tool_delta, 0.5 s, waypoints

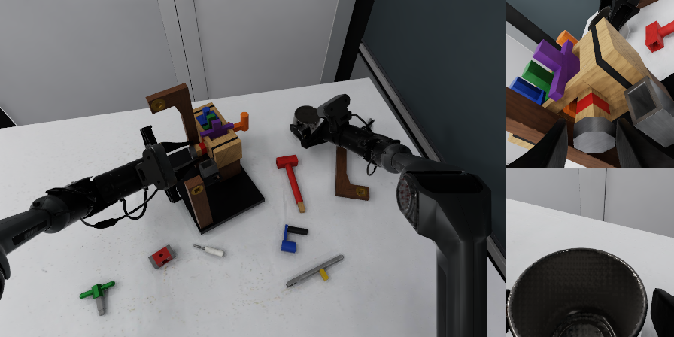R 145 593 581, -59 34 73, 78 0 63, 89. L -136 526 417, 72 25 65, 32 71 -63, 35. Camera 646, 0 81 58, 100 0 0

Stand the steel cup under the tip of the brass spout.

R501499501499500501459 L500500500500500500499
